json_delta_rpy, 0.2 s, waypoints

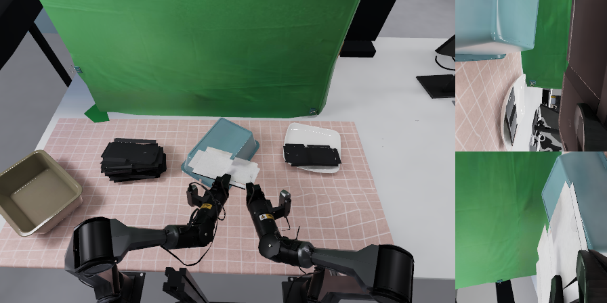R 270 -104 200, 93 23 -30, -28 -8 -96, 0. L 301 -27 194, 92 -33 -22, 22 -4 97, 1. Camera -101 -39 941, 56 1 -83, 2 -100 0

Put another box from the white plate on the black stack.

{"right": {"position": {"x": 0.0, "y": 0.3, "z": 0.1}, "grip": 0.40}, "left": {"position": {"x": -0.8, "y": 0.6, "z": -0.4}, "rotation": {"roll": 0.3, "pitch": 0.3, "yaw": 0.0}, "grip": 0.00}}
